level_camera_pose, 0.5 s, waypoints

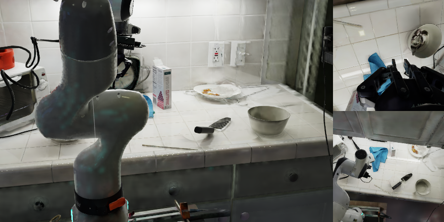R -193 389 1251, -14 99 0, -99 -14 0, 27. Camera 572, 0 36 93, 100 1 0
R452597563486599500401486500027

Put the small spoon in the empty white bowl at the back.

R427612559497600502422496562027
